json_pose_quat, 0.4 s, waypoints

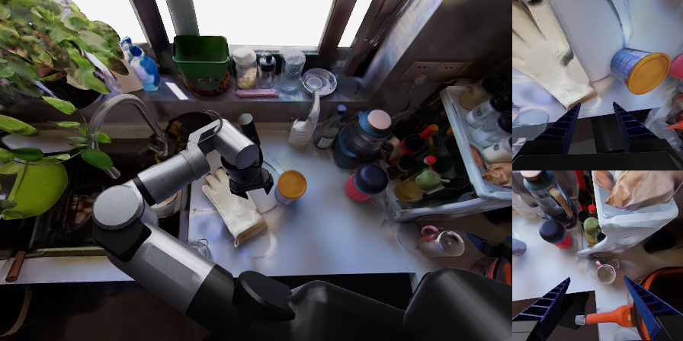R 343 -318 291, 54 15 -83, 25 -97 -1, 103. L 293 289 143, -3 -28 -96, 47 -85 23, 65. Camera 71 251 909, 36 8 -93, 32 -95 4
{"right": {"position": [0.343, -0.318, 0.291], "rotation": [0.041, -0.948, -0.119, -0.292], "gripper": 0.103}, "left": {"position": [0.293, 0.289, 0.143], "rotation": [0.131, 0.961, 0.236, -0.048], "gripper": 0.065}}

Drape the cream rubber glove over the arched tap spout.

{"left": {"position": [0.251, 0.355, 0.096], "rotation": [0.324, 0.899, 0.287, -0.069], "gripper": 0.064}}
